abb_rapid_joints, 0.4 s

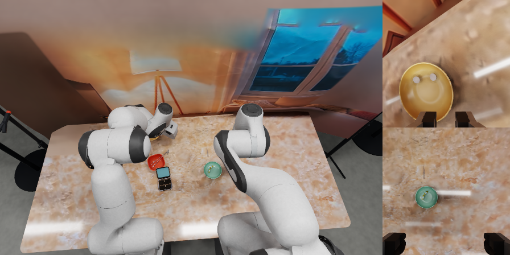R joints 1 -37 -1 -159 0 120 44, 329 -221 315, -2 1 -100, 2 -100 -1, 78. L joints 2 31 -9 -122 43 150 26, 566 161 74, 11 25 -96, -41 -87 -27, 18. Camera -99 -12 1235, 51 -1 -86, -5 -100 -2
T_ROB_R: MoveAbsJ [0.8,-37.4,-1.0,-158.6,0.2,120.0,44.1], vmax, fine, tool0;
T_ROB_R: g_MoveTo 78.0;
T_ROB_L: MoveAbsJ [2.1,30.8,-9.3,-122.0,42.7,150.5,26.4], vmax, fine, tool0;
T_ROB_L: g_MoveTo 17.7;

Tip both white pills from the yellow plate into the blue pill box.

T_ROB_L: MoveAbsJ [1.0,33.2,-7.9,-120.7,44.6,151.8,24.9], vmax, fine, tool0;
T_ROB_L: g_MoveTo 17.2;
